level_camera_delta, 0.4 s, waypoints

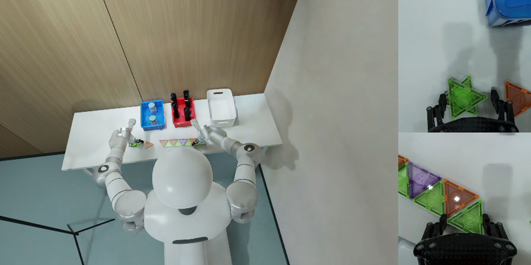R -32 1363 743, -21 95 24, 87 7 49, 59. L -482 1362 748, -2 95 30, 100 0 6, 71. Camera 1385, -1 85 52, 100 2 0

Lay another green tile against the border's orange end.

R498502500500500500512 L500504500500500500484
